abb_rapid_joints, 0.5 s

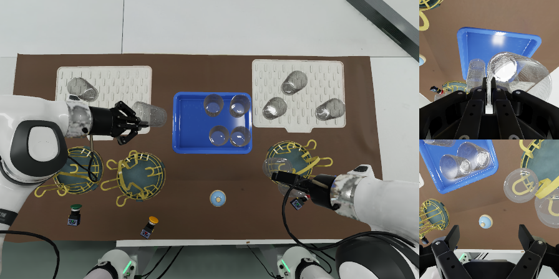R joints 8 -33 5 -140 27 116 24, 394 -226 265, 10 39 -91, -34 -85 -40, 87. L joints -11 0 -1 -116 -45 121 -83, 572 198 220, 8 -64 -77, 99 12 0, 7. Camera 449 -1 856, 12 -2 -99, -1 -100 2
T_ROB_R: MoveAbsJ [7.5,-32.9,4.8,-139.7,26.5,115.6,23.9], vmax, fine, tool0;
T_ROB_R: g_MoveTo 87.1;
T_ROB_L: MoveAbsJ [-11.2,-0.1,-0.8,-116.2,-45.5,120.6,-82.7], vmax, fine, tool0;
T_ROB_L: g_MoveTo 7.4;

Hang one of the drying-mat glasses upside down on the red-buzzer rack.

T_ROB_R: MoveAbsJ [14.5,-25.6,0.1,-136.4,43.5,121.5,10.1], vmax, fine, tool0;
T_ROB_R: g_MoveTo 87.3;
T_ROB_L: MoveAbsJ [-10.6,-2.2,-0.4,-119.2,-65.4,114.5,-72.1], vmax, fine, tool0;
T_ROB_L: g_MoveTo 0.0;
